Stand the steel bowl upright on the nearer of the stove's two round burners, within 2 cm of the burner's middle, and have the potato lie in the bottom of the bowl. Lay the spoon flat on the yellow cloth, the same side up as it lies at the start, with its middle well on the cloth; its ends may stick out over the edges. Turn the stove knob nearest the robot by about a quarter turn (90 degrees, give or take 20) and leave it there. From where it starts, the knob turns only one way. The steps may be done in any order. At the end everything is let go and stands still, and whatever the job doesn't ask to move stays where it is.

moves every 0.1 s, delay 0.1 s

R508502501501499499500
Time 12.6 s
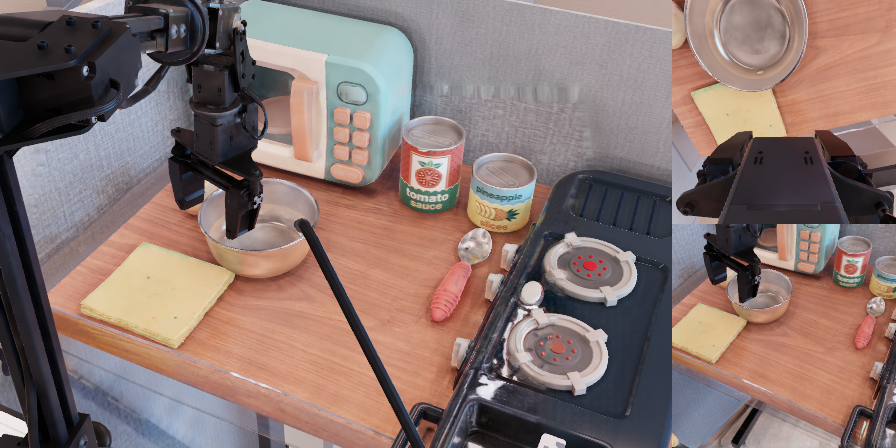C539 R475610389493600494425499566049

R516502502503499499500
R532509503503496499500
R545515503504494498500
R556521501503494497500
R560523500502493497500
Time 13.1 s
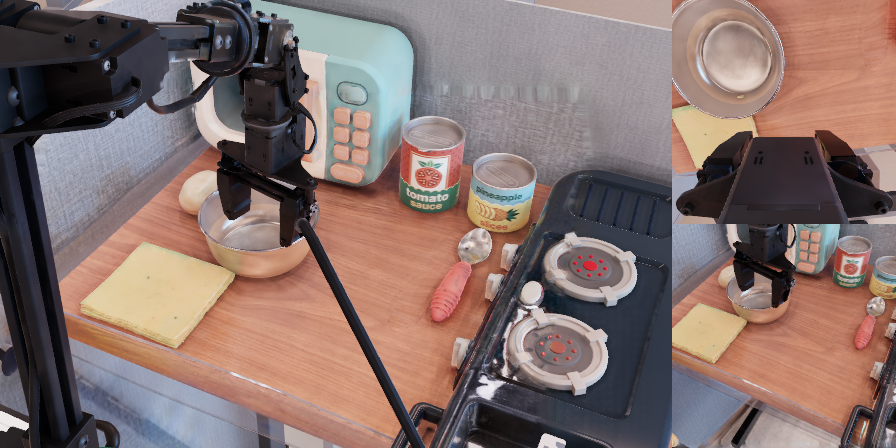C539 R488614390496600497419498558049

R562525499502493498500
R562525499502493498500
R557522499502494498500
R549520498502495498500
R535514499501496498500
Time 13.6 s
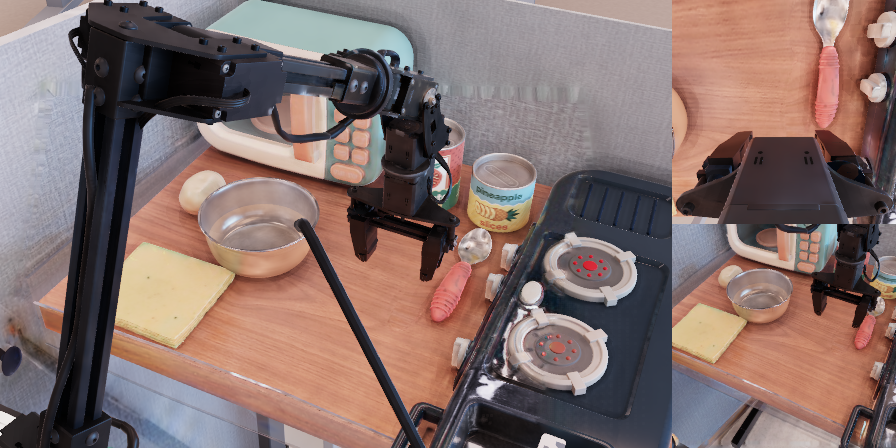C539 R517625391500600500410500544049

R523509499501498499500
R511504500
R504500499
hold
hold
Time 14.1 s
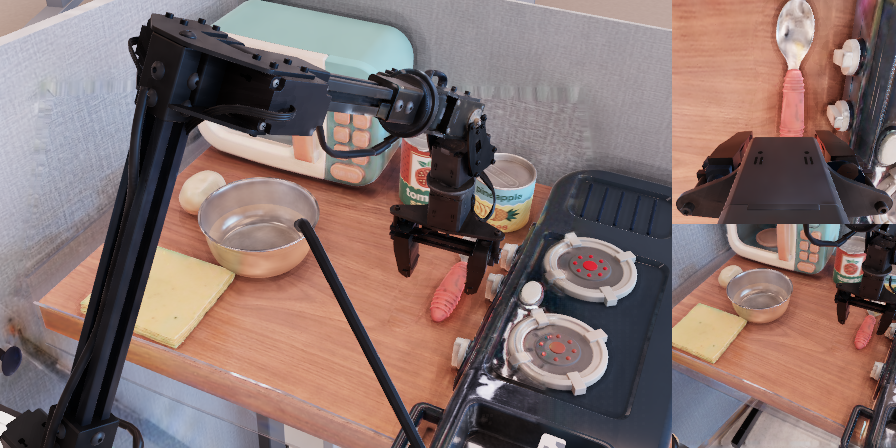C539 R524629391501600500409501541049

hold
R498506497500502501500
R495513495499503502500
R496515496500503502500
R497517498
R499514499
R498513499
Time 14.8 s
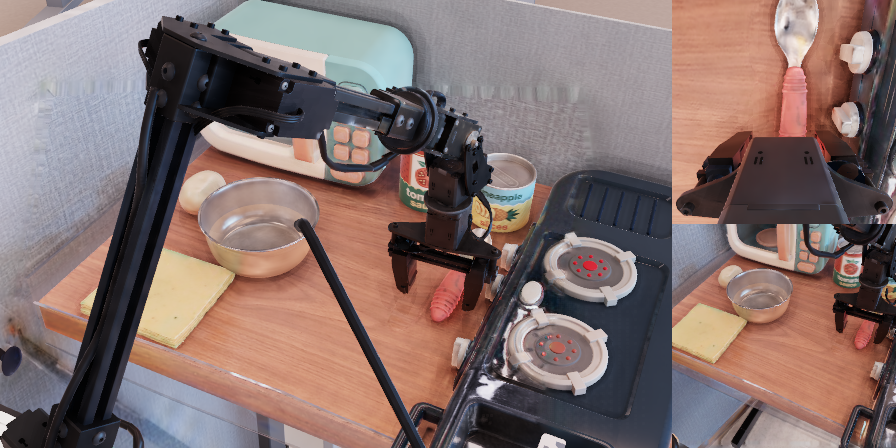C539 R524634391501600500409501541049

R498508499499502501460
R498504499500502501460
R499501499500502501465
R499501499500501501477
R499501500500501501477
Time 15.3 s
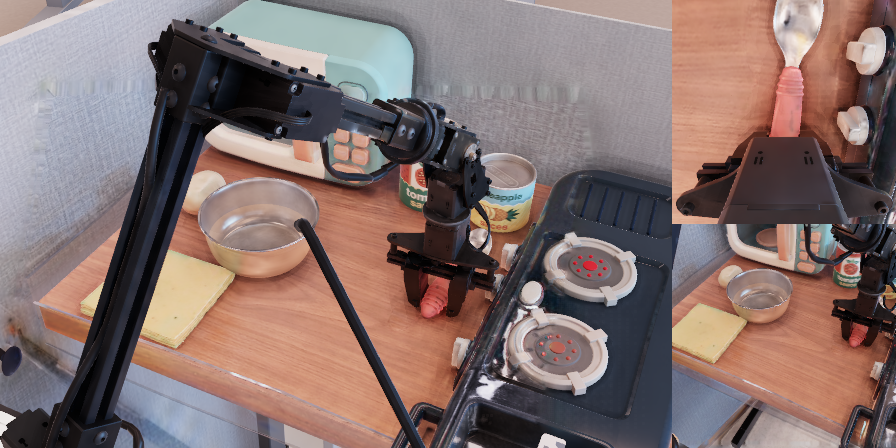C539 R524636391500600499409501541023

R499501500500502501477
hold
hold
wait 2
R498494494501499499490
R496488489501497499490
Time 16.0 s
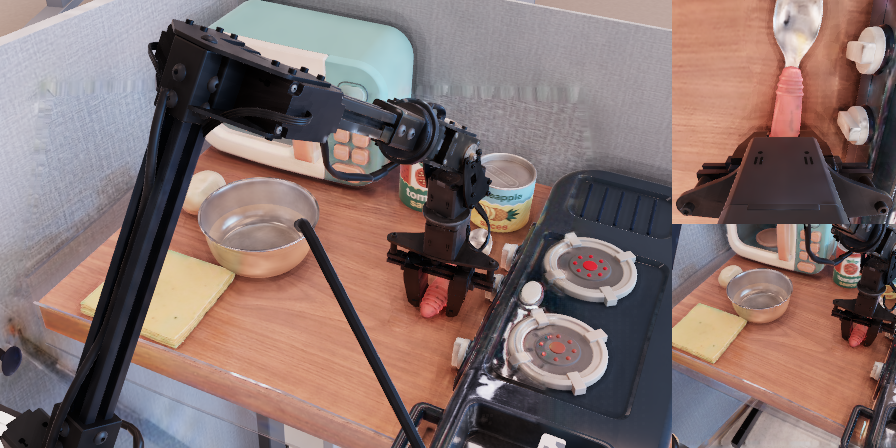C539 R524636390500600500409500542023

R484478477500494500490
R475468471500491500490
R458465480501487499490
R445468489501483499490
R436471495500481499490
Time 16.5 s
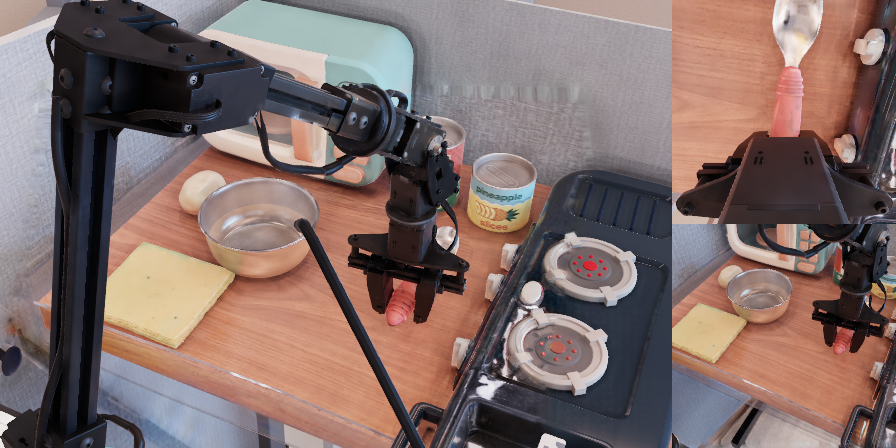C539 R512626379499600499406500533023

R434473498501482499490
R437474497501482499490
R436473497501481499490
R437477498502481499490
R439481499502481500490
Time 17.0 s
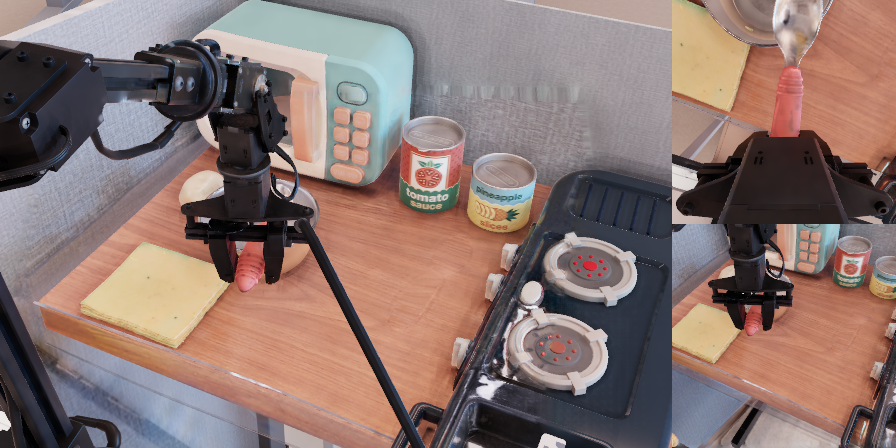C539 R480614377500600499400500503023

R451499504501485500490
R463516510501489500490
R478527512500493500490
R487533512499495500490
R492535513
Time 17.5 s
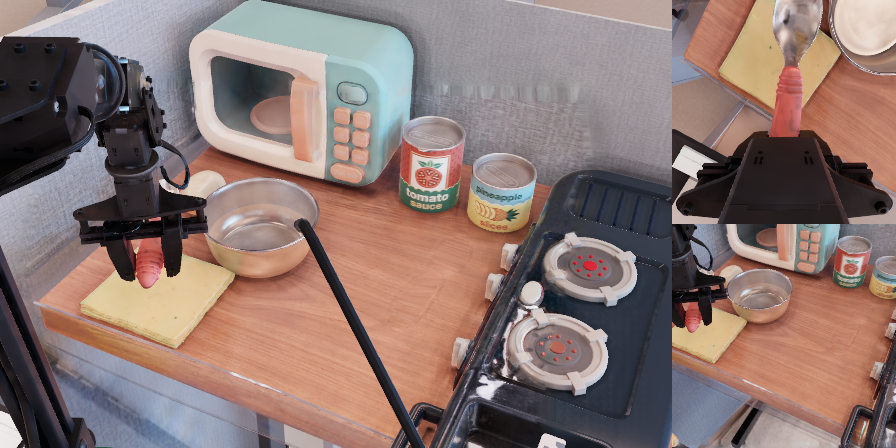C539 R462618381500600500401500485023

R493535513500498499490
R494528509
R496521505
R498515502
R498512500
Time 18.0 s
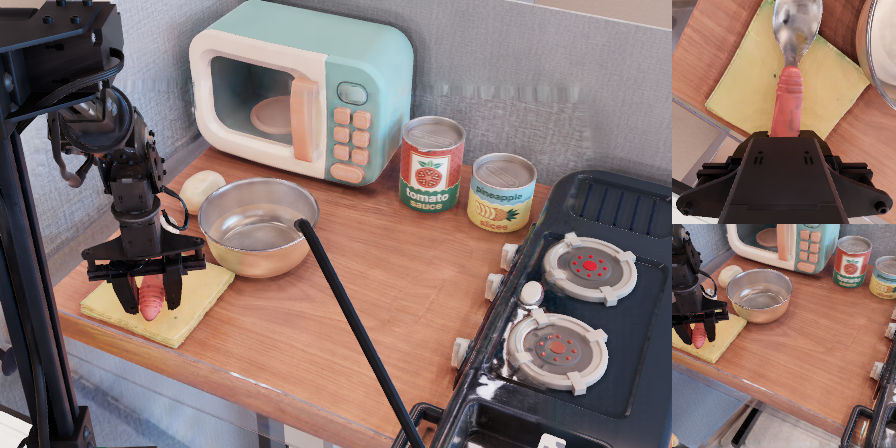C539 R459632386500600500401500485023

R498506499
R498501500
hold
hold
hold
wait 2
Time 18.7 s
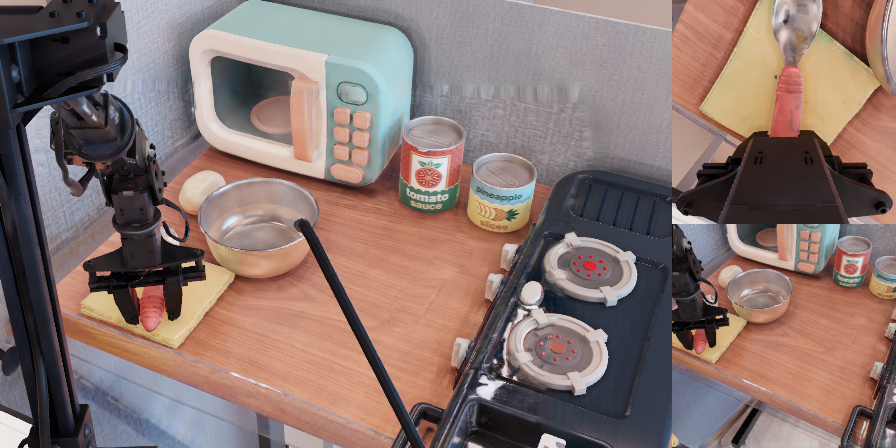C539 R459635385500600499401500484023

hold
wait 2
R500500500500499500515
R500501500499499500515
R500500500500499500513
hold
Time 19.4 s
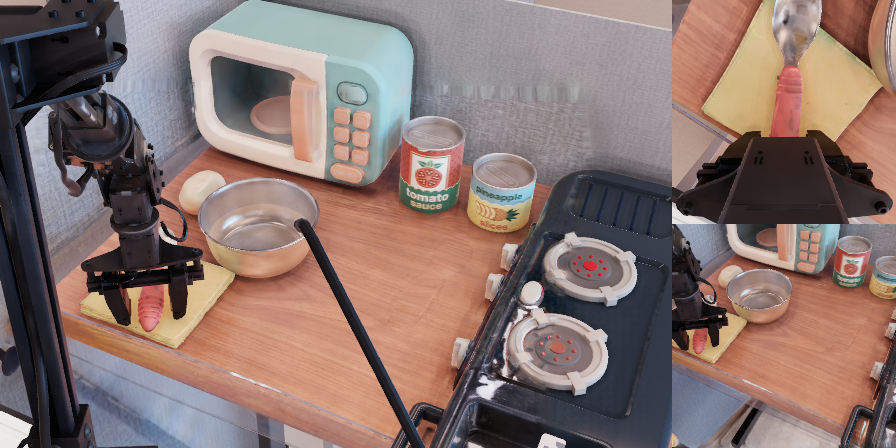C539 R459635386500600500401500484036

hold
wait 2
R500491501500501500500
R500481504501502500500
R502469513501503499512
R504460524501505497512
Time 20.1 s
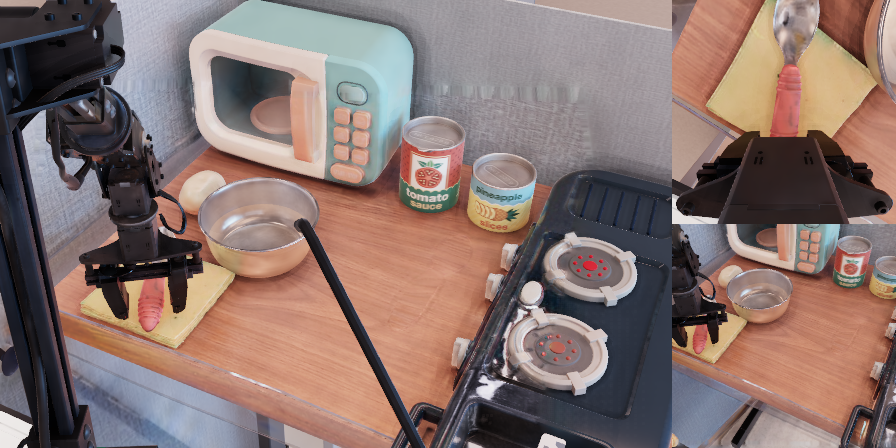C539 R459631386500600499401500485040

R506466542500509495506
R507475554499512494500
R507494561499513493500
R507508563499513493500
R506514557499512493500
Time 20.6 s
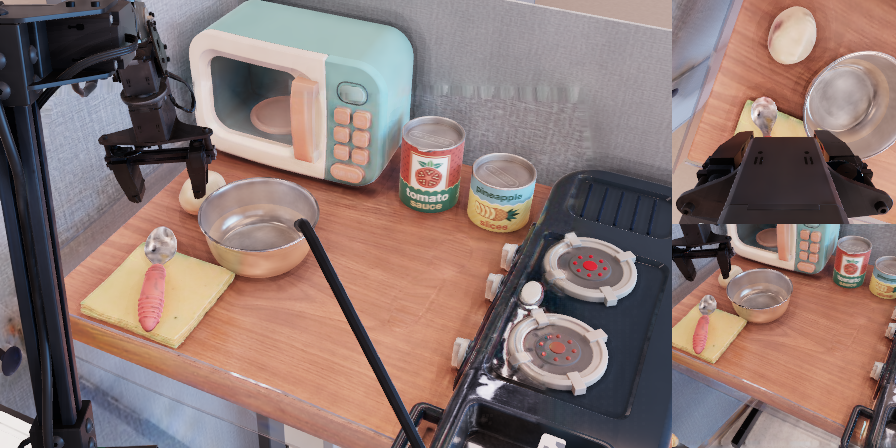C539 R462618411510600500401510504048

R506514551499511494500
R504515534499507496500
R503516518499504498500
R501510506
R501503501
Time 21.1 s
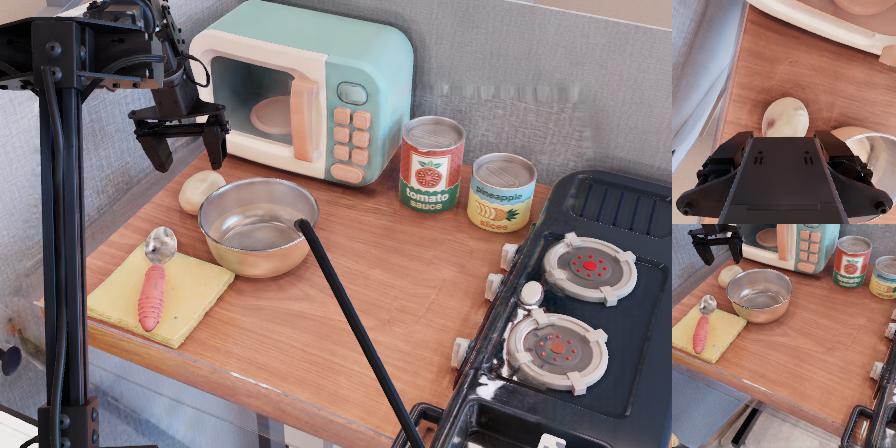C539 R463624429516599498403517516048

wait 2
R504508498
R507516496
R508521496
R507522497
R508520497
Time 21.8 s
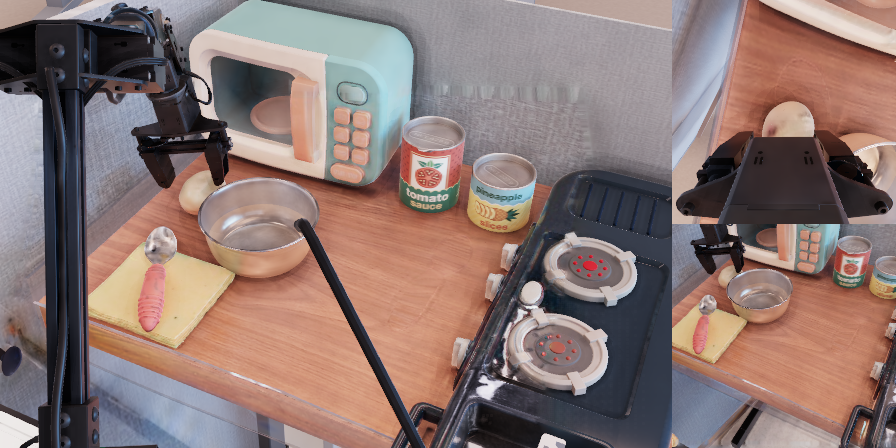C539 R464629429517599498403517515048

R507517498
R505512498
R504506498
R503506497498501499460
R503506497498501499460
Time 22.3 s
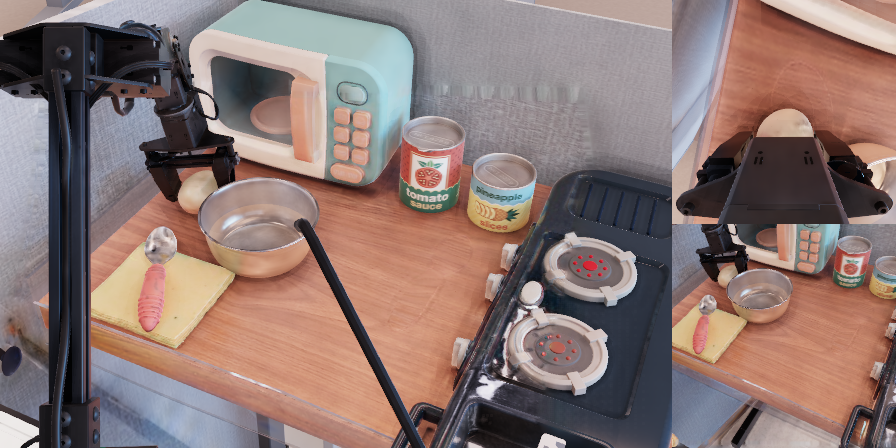C539 R465633429517599498403517516046

R503505498499501500460
R503505498499501500460
R503505498499501500460
R503504498
R502503498
R502503498
R502503499
R501503499
R501502499
R501502499
R501502499
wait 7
R500491501
R499480502500499500490
R499462500501502501490
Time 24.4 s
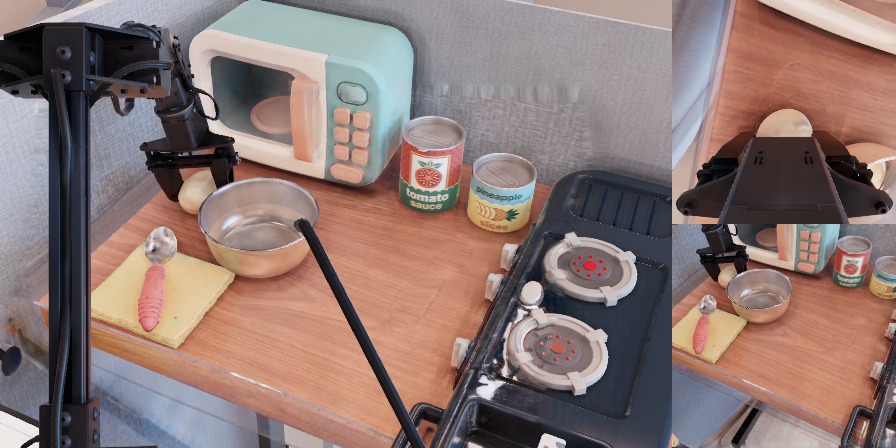C539 R465633429517598497403518517044

R497445499503505503490
R508448487508519506490
R521457473512533508490
R532476463509537509490
R533487465508536510490
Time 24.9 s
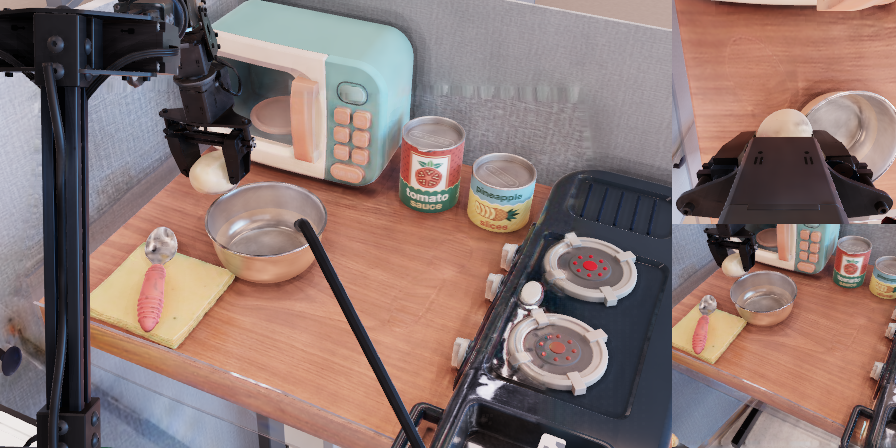C539 R473621419509599495413511549044

R520492477506525507490
R510493488505515504490
R501491498504506502490
R496489503504500501490
R496488505504499501490
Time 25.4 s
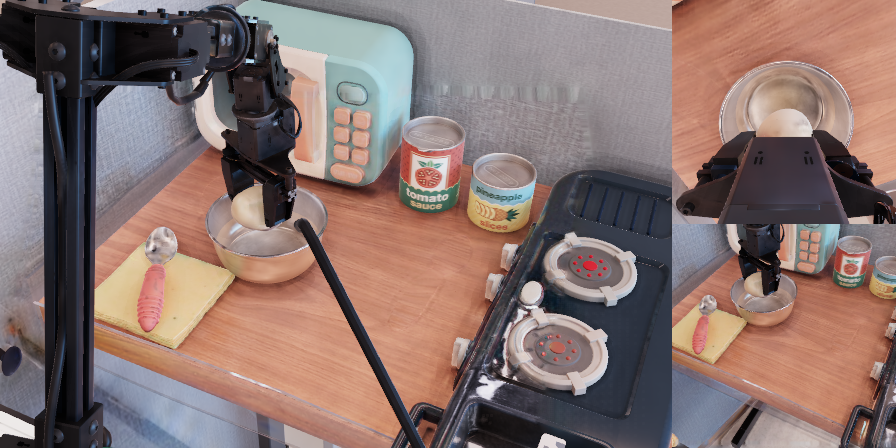C539 R483622408500600496434503575044

R496487506504499501490
R496487506504499500490
R496487506504499500490
R496491504
R497494503
R498497502
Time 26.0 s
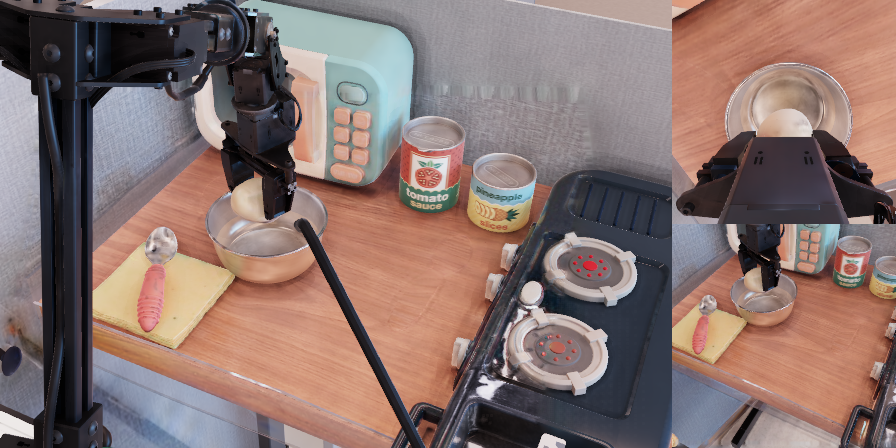C539 R482620409500600499434501576044

R498498501
hold
hold
hold
hold
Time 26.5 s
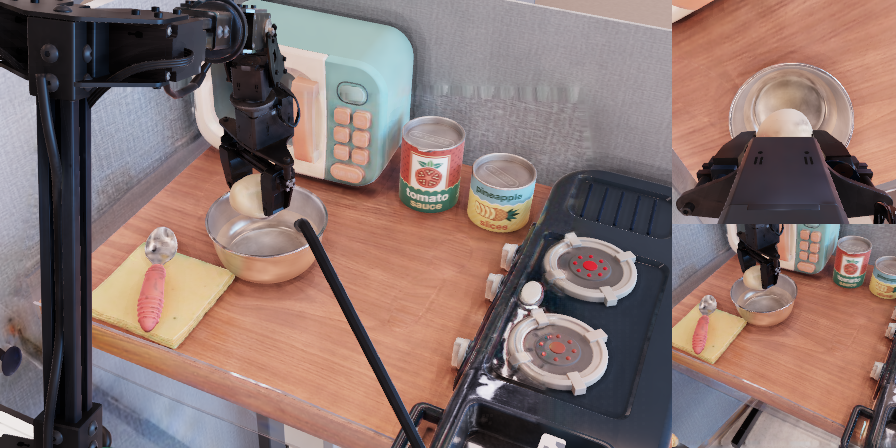C539 R482620409500600500434500575044

hold
R502510497499499500490
R505520495499498500490
R505529494
R504533494
R504531494
R503526495
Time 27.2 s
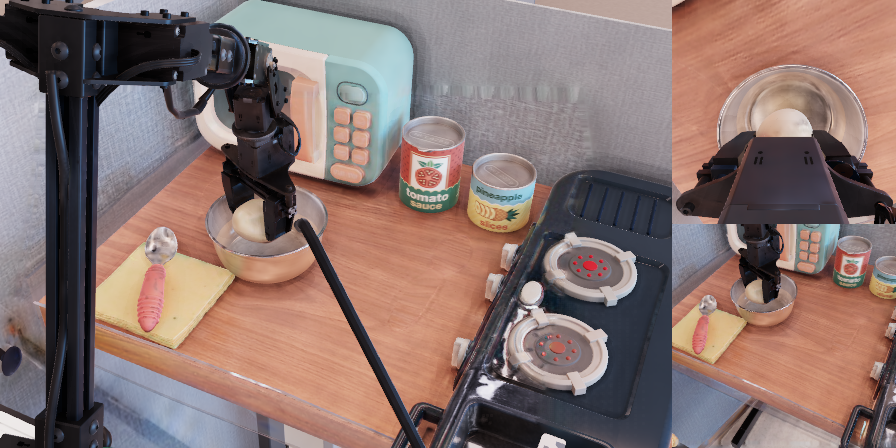C539 R482628409500600501433499574044

R503515497
R503507497
R503504497499500500514
R503504497499500500506
R503504497499500500505
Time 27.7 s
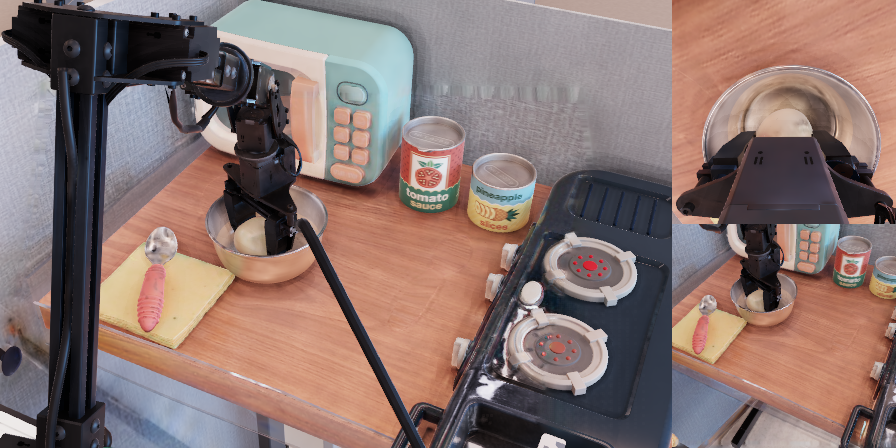C539 R482632409500600501433499574046

R502504498
R501503498
R501502499
hold
hold
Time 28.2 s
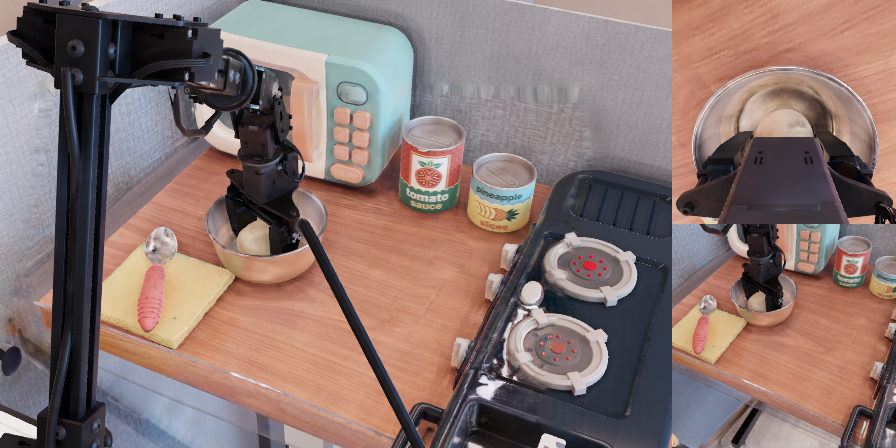C539 R483633408500600500433500574048

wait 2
R501489501
R501478502
R501464501
R500453501
R512458491495511502485
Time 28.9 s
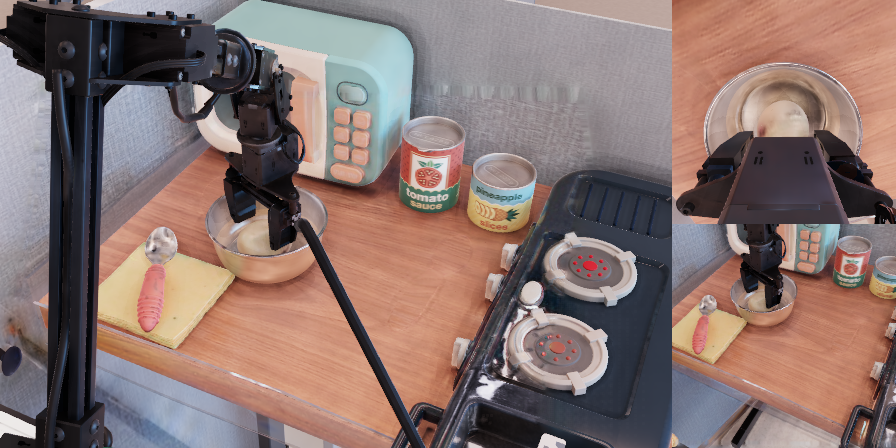C539 R483626407500600498433501574048

R523469479488523504485
R537487470480533504491
R542499465475535503500
R543509464473535500500
R543517463471534497500
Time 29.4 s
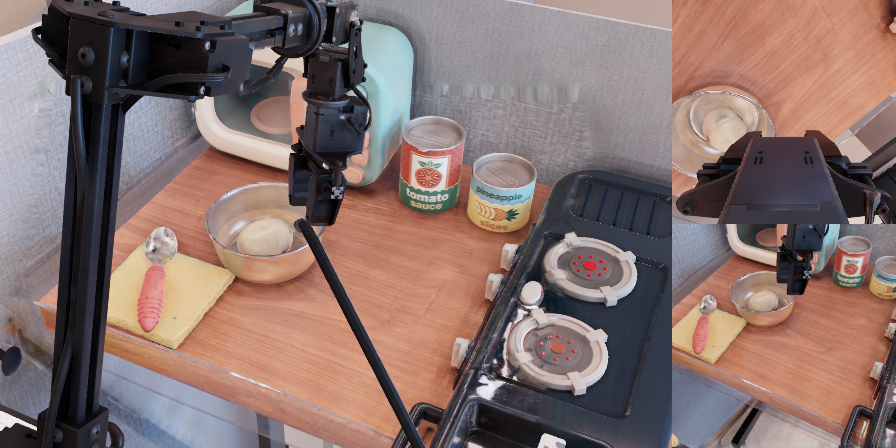C539 R497616395488595471471524593034

R541518465471532494500
R539519466470529493500
R533519471474523493500
R527520477479518493500
R519516484485512495500
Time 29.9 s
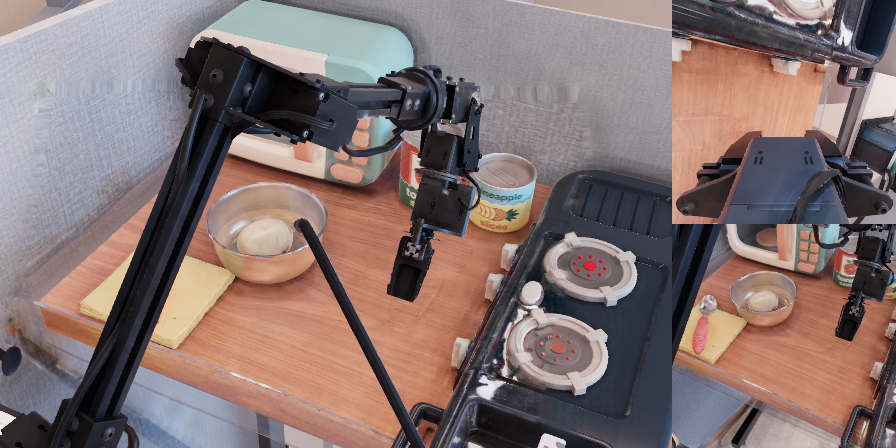C539 R516625378475575439520566573034

R513512488489508496500
R506505494493505497500
R502501498497502498500
hold
R501498500
